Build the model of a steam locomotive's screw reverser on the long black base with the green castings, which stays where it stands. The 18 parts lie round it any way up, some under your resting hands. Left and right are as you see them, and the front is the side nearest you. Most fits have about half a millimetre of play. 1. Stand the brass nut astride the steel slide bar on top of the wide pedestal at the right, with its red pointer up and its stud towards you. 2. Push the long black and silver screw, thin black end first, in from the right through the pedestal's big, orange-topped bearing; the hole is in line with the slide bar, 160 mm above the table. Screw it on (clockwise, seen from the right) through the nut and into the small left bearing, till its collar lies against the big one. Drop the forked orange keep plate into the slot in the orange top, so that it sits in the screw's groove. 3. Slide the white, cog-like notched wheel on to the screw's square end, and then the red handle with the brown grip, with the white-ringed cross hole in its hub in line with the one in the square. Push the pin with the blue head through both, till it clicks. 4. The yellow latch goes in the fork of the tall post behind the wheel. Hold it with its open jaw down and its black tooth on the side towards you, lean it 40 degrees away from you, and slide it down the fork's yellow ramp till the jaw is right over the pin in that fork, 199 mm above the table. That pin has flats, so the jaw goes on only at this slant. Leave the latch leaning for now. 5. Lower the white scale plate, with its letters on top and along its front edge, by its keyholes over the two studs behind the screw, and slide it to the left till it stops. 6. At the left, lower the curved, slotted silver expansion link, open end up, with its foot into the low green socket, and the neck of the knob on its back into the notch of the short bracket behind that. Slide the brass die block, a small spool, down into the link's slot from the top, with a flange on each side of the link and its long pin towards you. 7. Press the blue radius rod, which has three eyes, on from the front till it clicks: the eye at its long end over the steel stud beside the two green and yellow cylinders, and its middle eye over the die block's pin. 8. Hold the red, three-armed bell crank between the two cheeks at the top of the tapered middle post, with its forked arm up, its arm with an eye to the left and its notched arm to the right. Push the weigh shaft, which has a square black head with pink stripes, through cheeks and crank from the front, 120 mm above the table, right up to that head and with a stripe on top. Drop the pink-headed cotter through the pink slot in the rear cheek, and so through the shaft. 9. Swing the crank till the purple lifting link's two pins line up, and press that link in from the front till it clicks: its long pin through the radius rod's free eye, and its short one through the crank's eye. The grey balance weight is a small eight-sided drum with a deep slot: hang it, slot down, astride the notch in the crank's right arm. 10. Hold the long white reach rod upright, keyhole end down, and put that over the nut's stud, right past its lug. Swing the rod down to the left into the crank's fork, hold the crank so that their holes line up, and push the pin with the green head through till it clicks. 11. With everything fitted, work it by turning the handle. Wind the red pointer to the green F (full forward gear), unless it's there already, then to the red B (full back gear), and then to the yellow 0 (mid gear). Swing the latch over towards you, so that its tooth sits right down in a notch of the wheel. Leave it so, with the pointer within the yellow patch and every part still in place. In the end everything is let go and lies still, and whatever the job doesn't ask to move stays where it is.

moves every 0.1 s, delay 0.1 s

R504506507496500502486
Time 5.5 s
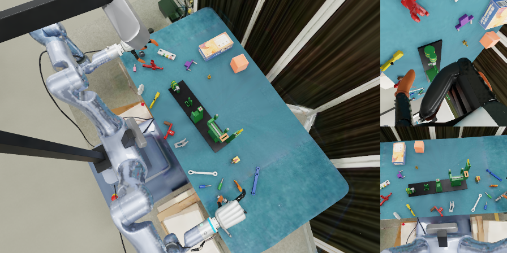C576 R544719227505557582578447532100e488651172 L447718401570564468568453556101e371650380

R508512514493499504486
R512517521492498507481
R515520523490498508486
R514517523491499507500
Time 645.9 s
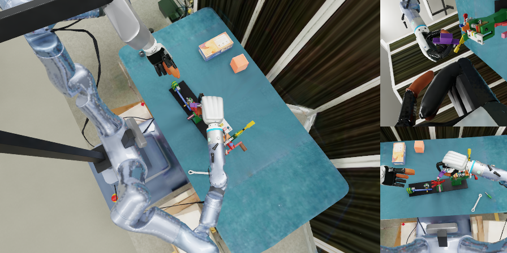C576 R508687319428559537508454589014e508666196 L486671345578516440513591540033e414582333

R501508502502506499490 L484494529
R501506501501503500490 L484494529
R500503500 L482494530
R501502499 L483494529
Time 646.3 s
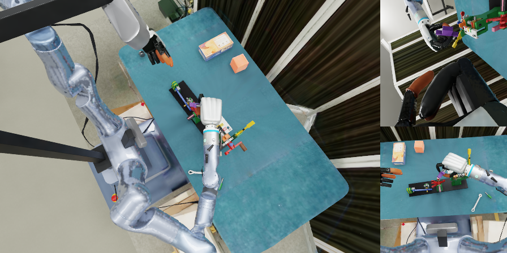C576 R508689320431559542513452587014e505669194 L479669357578516439513591540033e410583340

L483494528
L483494529
L484494528
L486495525
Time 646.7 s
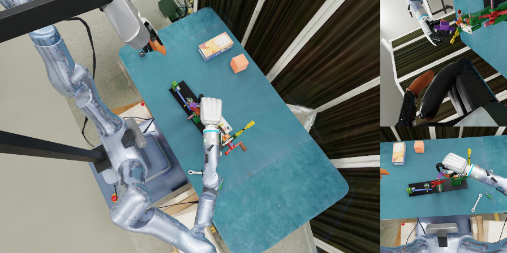C576 R508689320431559542513452587014e505669194 L471667369578516440513591540033e409585346

L489495520
L491496516
L494496513
L495497510
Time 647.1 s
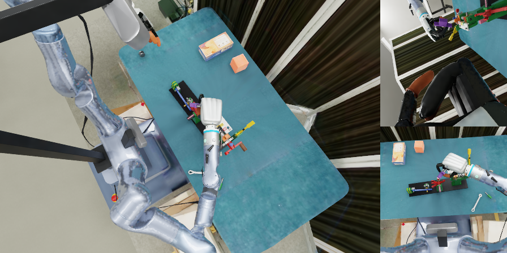C576 R508690320431559542513452587014e505669194 L466665377578516440512591540034e409587350

L496498508
L497498506
L498498506
L498499505
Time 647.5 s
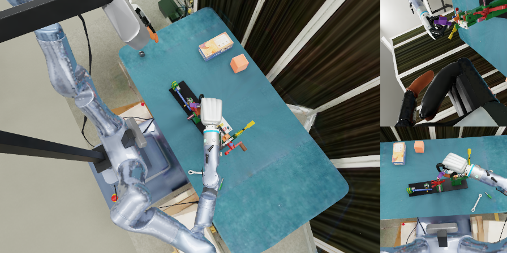C576 R508690320431559542513453587014e505669194 L464664381579516440513591540034e410588352

L498499505
L498499505
L500499503
hold
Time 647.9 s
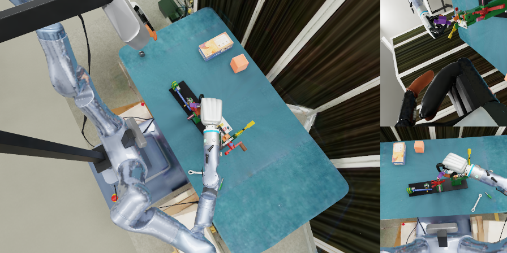C576 R508690320431559542513453587014e505669194 L463664383579516440512591540034e410588353

hold
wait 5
L504503491497498501500
L508505482494496502500
L509507477490494504496
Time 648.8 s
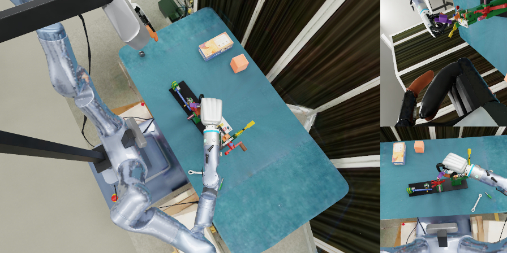C576 R508690320431559542513453587014e505669194 L465664380580514442511592537034e411588353

L509507478487492505500
L510507477485492506500
L510508477485492506500
L510508476485491506500
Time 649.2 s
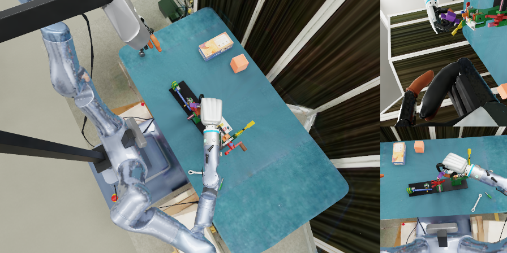C576 R508690320431559542513453587014e505669194 L469667371586510450500598520034e416589352

L509508476484491506500
L509508476484492506495
L509508477485491506495
L510507476485491506500
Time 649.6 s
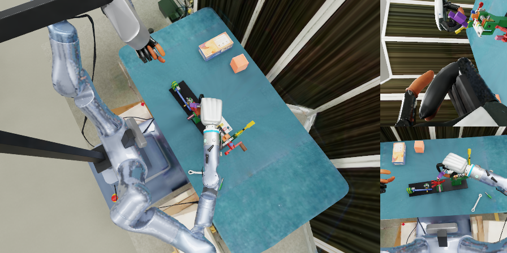C576 R508690320431559542513453587014e505669194 L473670362591508460490599497031e422592353

L510507476484491506500
L510507476484491506500
L509508477484491506500
L509508477484491506500
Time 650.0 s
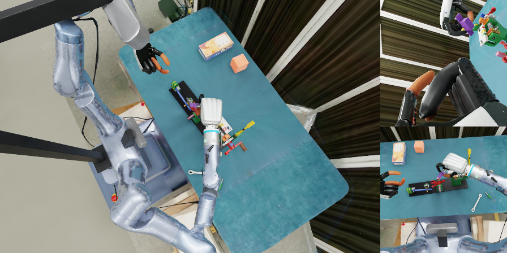C576 R508690320431559542513453587014e505669194 L478673352596508472484595472030e427594354

L509508477485491506500
L510507476485491506500
L510507476484491506500
L510507476484491506500
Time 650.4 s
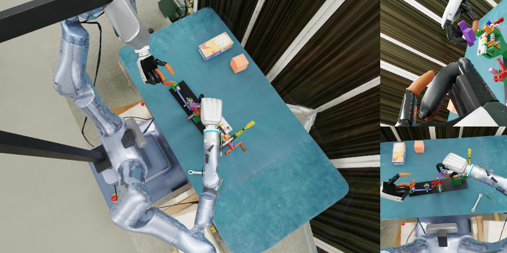C576 R508690320431559542513453587014e505669194 L482676343598512483481584449030e432598355

L510507477484490506500
L510507477485490506500
L509508477485491506500
L510508477484491506500
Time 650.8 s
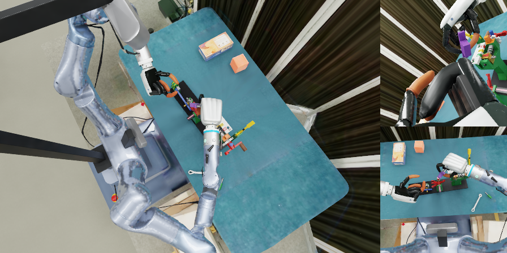C576 R508690320431559542513453587014e505669194 L486679333598518494483569429030e436602356

L510508477484490507500
L511508478488492505500
L512508481493495503500
L510507485495497503500
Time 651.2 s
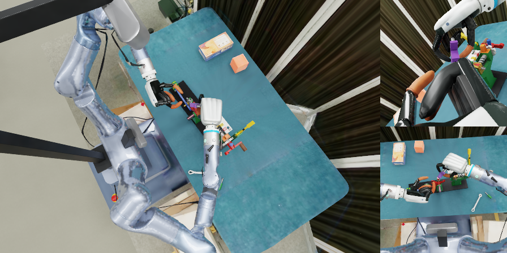C576 R508690320431559542513453587014e505669194 L491682324597524501488552416030e441606356

L508505487495498502500
L505503492497499501500
L505503496e500501502
L507503498e500501502
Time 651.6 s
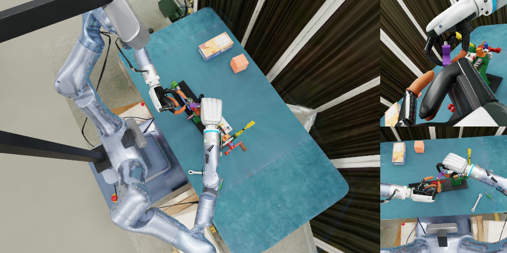C576 R508690320431559542513453587014e505669194 L494684320596527502489547413030e443608355

L508502500
L507502500
L506503499
L506503499
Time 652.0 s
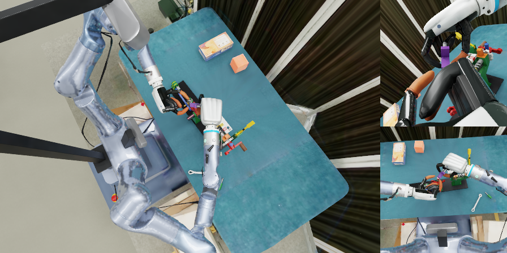C576 R508690320431559542513453587014e505669194 L497685319596527503489547412030e444609356

L506502499
L503501499
hold
hold
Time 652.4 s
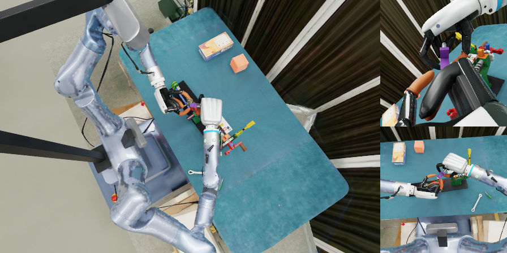C576 R508690320431559542513453587014e505669194 L499685319596527503489547412030e445610355

hold
L502501500
L505501500
L506501500
L505501500
L504501500
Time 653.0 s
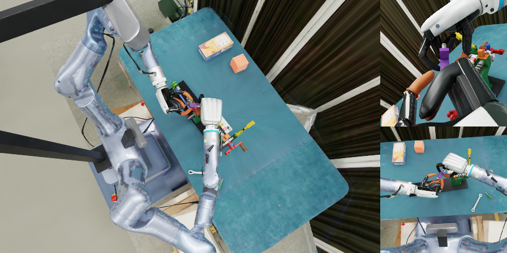C576 R508690320431559542513453587014e505669194 L500686319596527503489547413030e446610355

L504501500
L502501500
hold
hold
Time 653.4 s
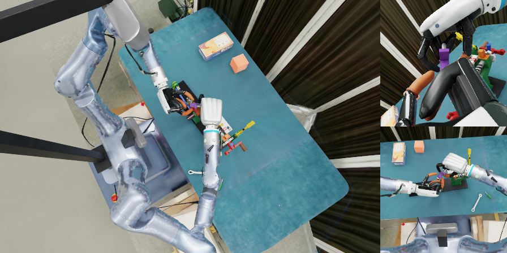C576 R508690320431559542513453587014e505669194 L501686319596527503489547413030e446611355

hold
L501500500500500500489
L502500500500500500489
L502500500500500500481
L502500501500499500485
L501500502500499500491
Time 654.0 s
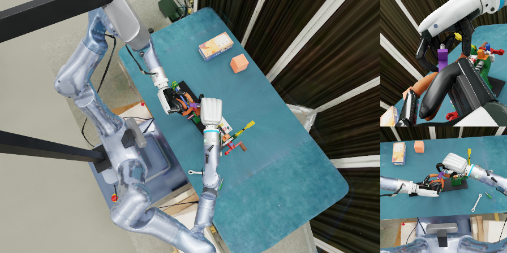C576 R508690320431559542513452587014e505670194 L502686319596527502489547413015e446611355

L501500502500499500491
L501500502500499500491
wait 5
R500500500500500500514
R500500500500500500514
R500500500500500500509
hold
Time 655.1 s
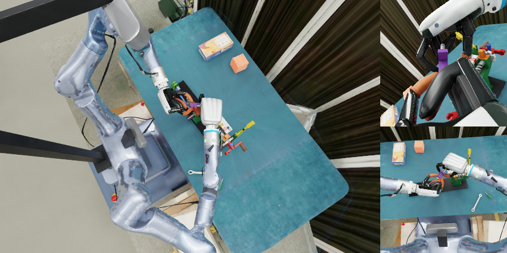C576 R508690320431559543513452587017e505669194 L502686319596527503489547412015e446611355

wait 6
R512489493
R525479485
R521484489
R506494497 L499499497
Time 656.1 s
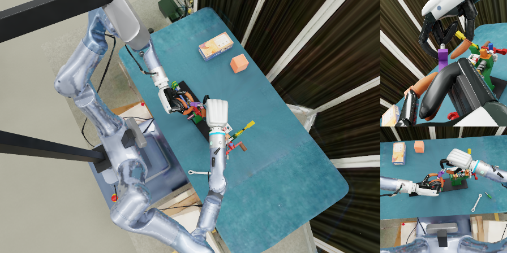C576 R514685316431559542513453587018e505667193 L502686320596527504490547413015e446611355

L499499497
L499499498
L499499498
L499499498
L499500498
L499500497
L499500498
L499500498
L499500498
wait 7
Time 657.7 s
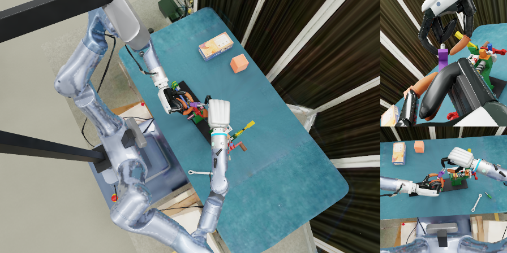C576 R514684316431559542513453587018e505666192 L502686319596527503490547412014e446611355

R504497491500502500500 L492501509500499500491
R508494481500503499500 L485503518499497500491
R512493473500505499500 L480509525498492502491
R512492470500507500500 L478513525496489503491
R511493472500507500500 L480514522496489503491
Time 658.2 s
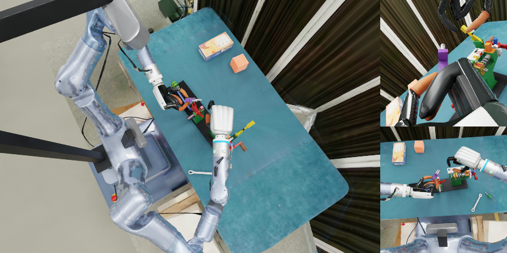C576 R517681308434559546517452586018e501665186 L496688326596528509495545411014e444613360

R512493472500507500500 L482518519496488502491
R512492469500508500500 L483522517495487502491
R512492469500508500500 L483523515495487504491
R512492469500508500500 L486525511495487503491
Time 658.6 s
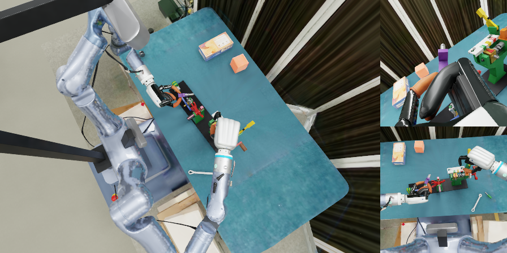C576 R522678296439559553526451583018e491662177 L488696334592531523509540409014e441621368

R513491468500508499500 L487529508495487503491
R512492469500508499500 L487531507495487504491e489534519
R512492470500508500500 L490533503495488503491e488538517
R512492469500508500500 L492535500495488503491
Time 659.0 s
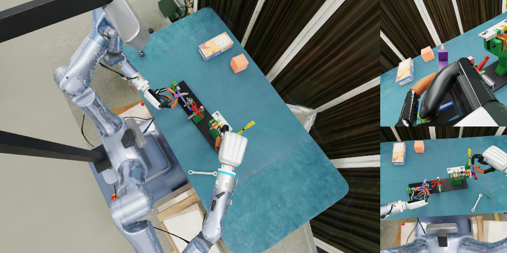C576 R527674284446559560535451580018e481660170 L483707337586536537524535410014e437634375

R512491469500508500500e475501491 L492536498495488503491
R511492470500507500500e476502493 L493537496496488503491
R512493470500507498500 L495538493496488503491
R513492469500508499500 L496538492495489503491
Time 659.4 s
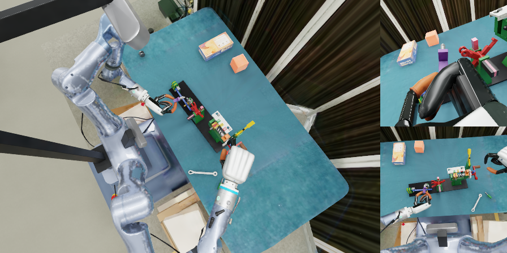C576 R532670271453559566543450575018e472659167 L481721336577540549539531413014e434652378

R508495480500506500500 L498524494496493502491
R507496482500505500500 L499523493497494501491
R508495478500505500500 L500530491498492501491e486535493
R511493474500506500500 L500536488497491502491e484540489
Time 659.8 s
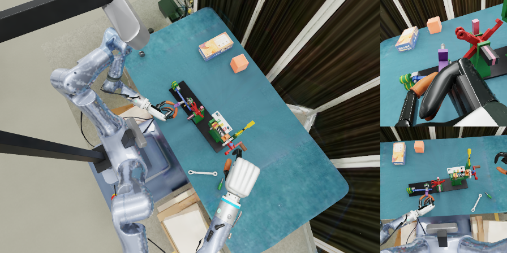C576 R535667263459559570549450571018e465658165 L480732333571544556548528417014e430667376

R507496483500504500500 L500524491497494502491
R505498488 L501520492498497501491
R504498489 L503522492499498501491
R505498489 L503522491500498501491
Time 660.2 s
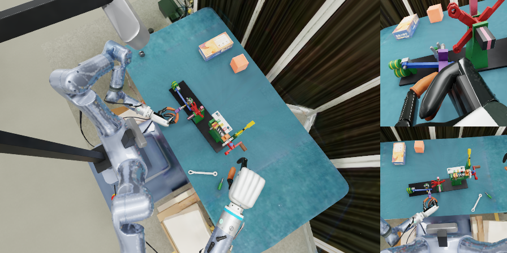C576 R538665256462559571552450569018e462658165 L481742329566547559553526420014e427678372

R503499492500501500500 L503518492499498501491
R502499493 L502515494
R501500495 L501508497
R501501497 L503505501
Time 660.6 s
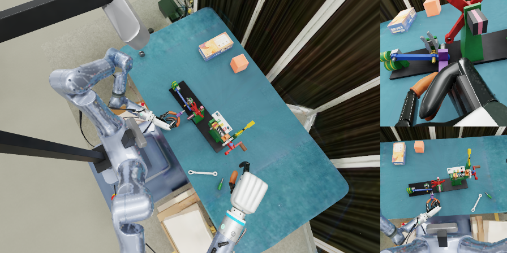C576 R539664253463559572552449569018e462658164 L482749326564548560555526420014e426683368

R501501498 L505504503e496501501
R501501498 L506504503e496501501
L506504504
L506503505
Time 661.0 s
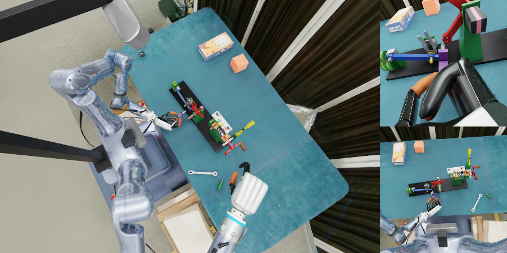C576 R539664253463559572552449569018e462658164 L484750327564548560555526420014e426683368

L506503504
L504502504
L502502502
L501501502
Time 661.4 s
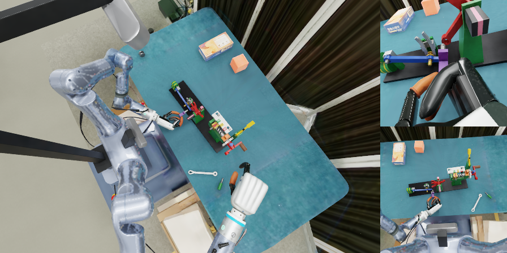C576 R539664253463559572552449569018e462658164 L486751328564548560555526420014e426683368

hold
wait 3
R497495508501498503505
R494490516502495506505
R490486525502491509505
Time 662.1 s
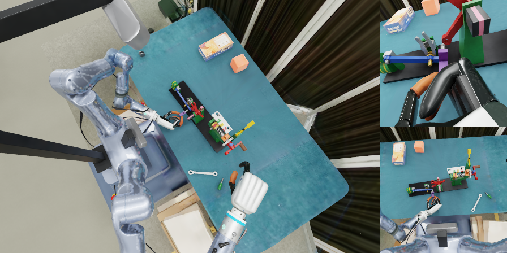C576 R538663255460557572553450569019e464656164 L486751328564548560555526421014e426683368

R487486529502490511505
R489490523501492507500
R488493523501492508505e522495506
R485493528501490511505e528494509
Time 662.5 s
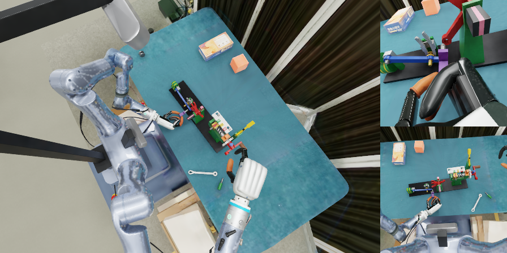C576 R534658265444547568551455573021e473650166 L486751328564548560555526421014e426683368

R487496523499491507505
R485497522499491507506
R481496527499490510505
R482497523499491508500
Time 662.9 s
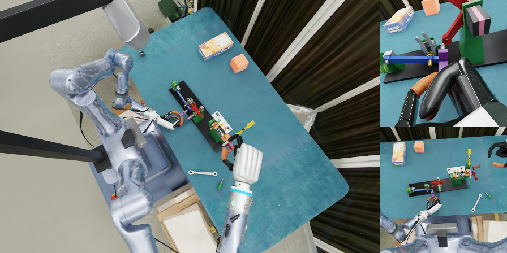C576 R528656275430539560547462580023e482647169 L486751328564548560555526421014e426683368

R482498521498491508506e522496513
R479498524497490511506e526495516
R481500521496491506500
R480501519496491506500
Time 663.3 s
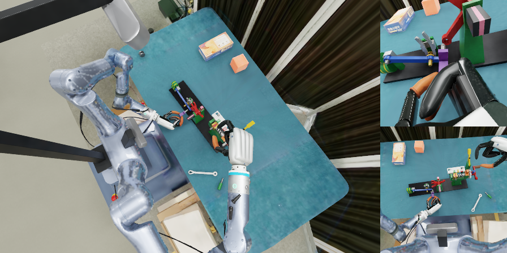C576 R520654284418529549541470586026e492644174 L486751328564548560555526421014e426683368

R476502522495489509500
R479501518495491507500
R478502517494491507500
R474503519493490509500e521495523
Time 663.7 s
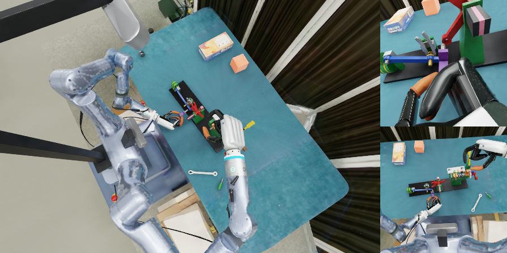C576 R511655292409522536532480593026e500640181 L486751328564548560555526421014e426683368

R477503515494491506500e517498519
R477506514493491504500
R473507516491490507500
R477505511493492505500
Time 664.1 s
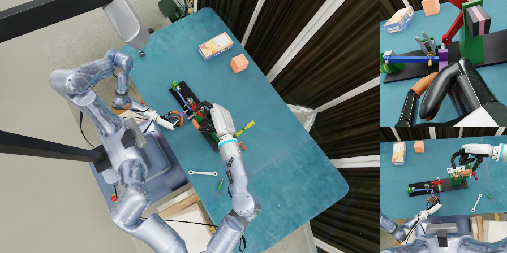C576 R501656299403514522521493597026e507637190 L486751328564548560555526421014e426683368

R477507510492493504500
R472510511489491505500
R478508508492492503500
R479509506491492502500
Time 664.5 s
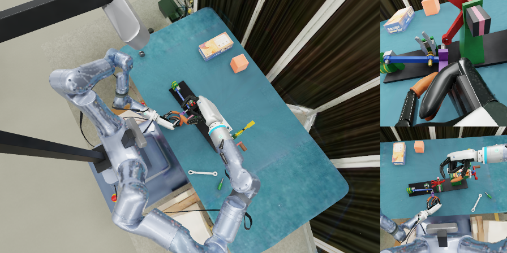C576 R491659303401508509510507599026e512633199 L486751328564548560555526421014e426683368

R472513507487491503500
R478510505490493502500
R480512503490493501500
R475517503486492501500
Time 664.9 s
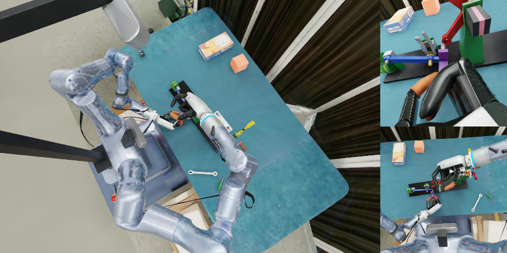C576 R482663305400504498499522598026e515630209 L486751328564548560555526421014e426683368

R480512501490493500500
R484513500490494498500
R479519499485493498500
R475524496483491497500
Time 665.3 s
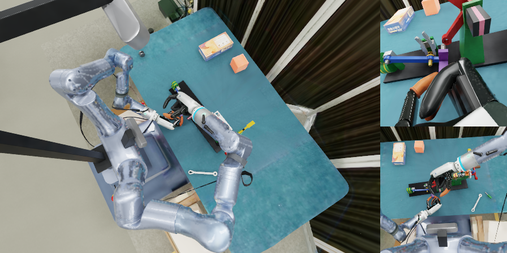C576 R474669306401502489491539592026e516627220 L486751328564548560555526421014e426683368

R479526495482492495500
R483527494483493493500
R485528493484494491500
R490529492484495489500
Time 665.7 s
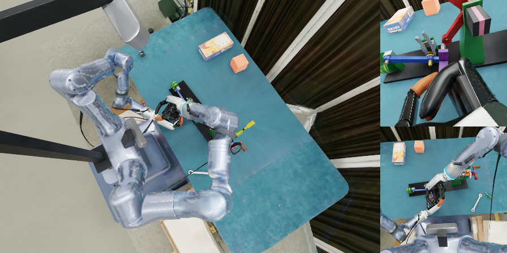C576 R465679304402504478486561578026e515623236 L486751328564548560555526421014e426683368

R494529491484495488500
R499528492485496487500
R501528492487496486500
R505528493488497485500
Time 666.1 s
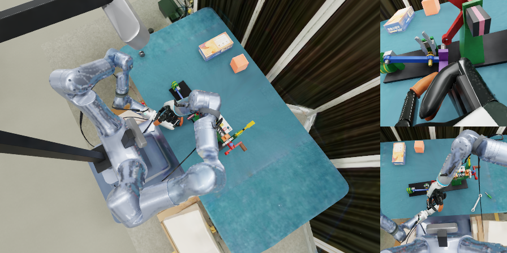C576 R463691301405515471494579561026e510620249 L486751328564548560555526421014e426683368

R508528494489497484500
R512526496491498482500
R514525498492498482500
R518523500493498481500e482502525
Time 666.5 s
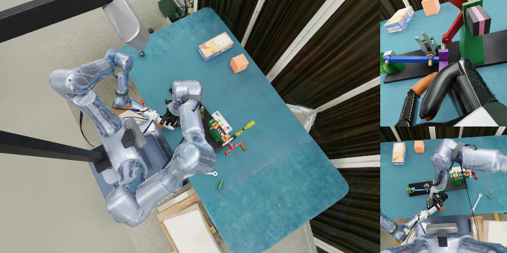C576 R467702299411531466512587548026e503618260 L486751328564548560555526421014e426683368

R519522502494499481500
R521519504496499481500
R522517506497499480500
R524515509499499480500
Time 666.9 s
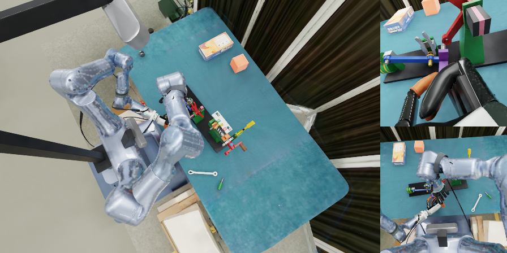C576 R475711300423551463536584541026e495619270 L486751328564548560555526421014e426683368

R524513511501499480500
R524510514502499480500
R523508517503499481500
R523506519504499481500
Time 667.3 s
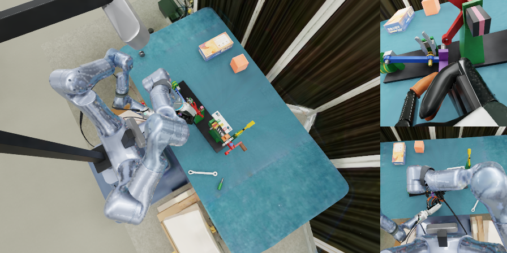C576 R484716305440571464558570542026e486620277 L486751328564548560555526421014e426683368

R523504520505498481500
R521502522506498481500
R520500524507498481500
R517497526508497482500
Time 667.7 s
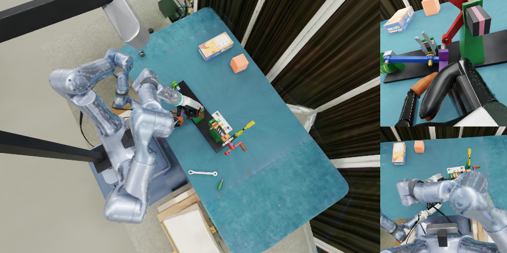C576 R493718313462588470574548547026e476622283 L486751328564548560555526421014e426683368

R516495527509497482500e480512510
R513494528510496483500e481514509
R510495527509496485500
R506497517505497490500
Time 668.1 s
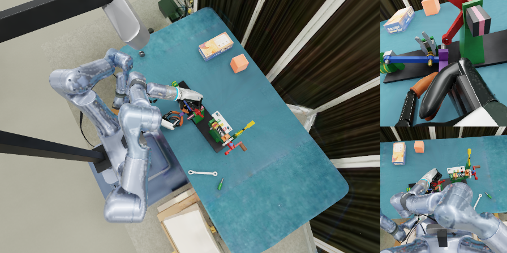C576 R500716324485597482581522554026e467627287 L486751328564548560555526421014e426683368

R504499514505498492500
R504499517507498491500
R503499517506497492500
R502499510503498495500
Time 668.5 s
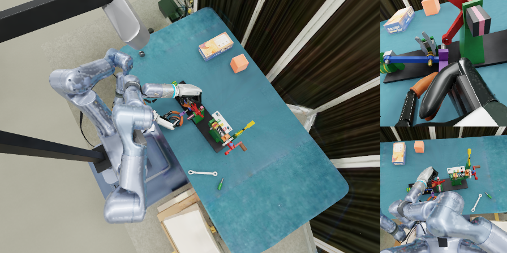C576 R502716331498600491582507557026e462631289 L486751328564548560555526421014e426683368

R501503505502499497500
R501506503
R500507502
R500506503501499498500
